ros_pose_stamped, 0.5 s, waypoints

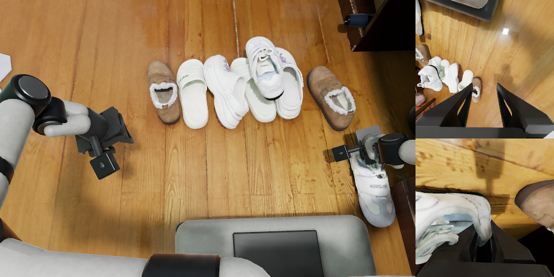R 403 -347 61, 24 -26 -94, 96 20 20, 20. L 357 347 294, 0 -33 -94, -32 89 -31, 47. Camera 75 167 977, 39 -3 -92, -5 -100 1
right_pose: {position: {x: 0.4030, y: -0.3468, z: 0.0611}, orientation: {x: 0.633, y: 0.753, z: -0.021, w: 0.179}}
right_gripper: {position: 0.0202}
left_pose: {position: {x: 0.3572, y: 0.3475, z: 0.2945}, orientation: {x: 0.160, y: -0.973, z: 0.165, w: 0.030}}
left_gripper: {position: 0.0474}

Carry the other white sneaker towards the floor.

right_gripper: {position: 0.0457}
left_pose: {position: {x: 0.3574, y: 0.3472, z: 0.2945}, orientation: {x: 0.160, y: -0.973, z: 0.165, w: 0.029}}
left_gripper: {position: 0.0483}
